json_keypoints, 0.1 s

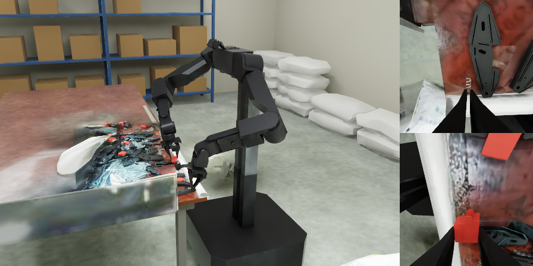R 446 62 55, -17 2 -98, 98 -7 -17, 30. L 442 370 44, 23 -2 -97, -10 -100 0, 4. Base. Camera 862 1682 796, -31 -89 -34, -95 33 0
{"right": {"points": [466.8, 59.5, 173.7, 421.8, 64.1, 59.8, 470.6, 60.5, 51.2]}, "left": {"points": [413.4, 372.7, 160.2, 440.4, 357.7, 43.6, 442.8, 381.9, 43.6]}, "base": [0.0, 0.0, 0.000]}

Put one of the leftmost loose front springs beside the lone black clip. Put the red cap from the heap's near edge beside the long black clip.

{"right": {"points": [468.2, 59.2, 164.4, 425.1, 63.9, 50.2, 469.6, 60.5, 42.3]}, "left": {"points": [414.8, 380.8, 154.3, 442.3, 369.4, 37.6, 444.2, 389.3, 37.8]}}
